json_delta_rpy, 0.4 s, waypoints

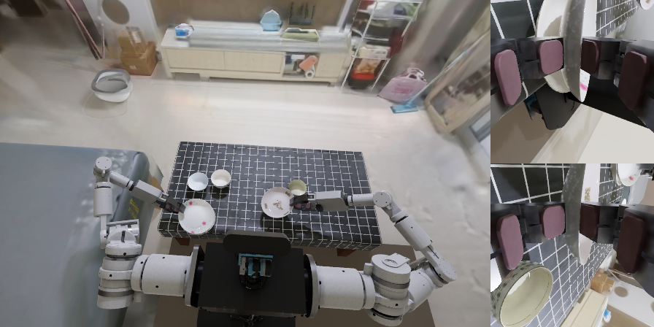R 450 -202 116, 12 84 -53, 7 53 85, 17. L 383 375 82, -17 -83 -54, -12 -52 84, 17. Camera -118 22 1388, 53 3 -84, 7 -100 1

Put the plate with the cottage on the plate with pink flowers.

{"right": {"position": {"x": -1.9, "y": 1.2, "z": 0.1}, "rotation": {"roll": 0.2, "pitch": -0.1, "yaw": 0.0}}, "left": {"position": {"x": 0.0, "y": 0.0, "z": -16.9}, "rotation": {"roll": -0.3, "pitch": 0.2, "yaw": -0.1}, "grip": 0.16}}
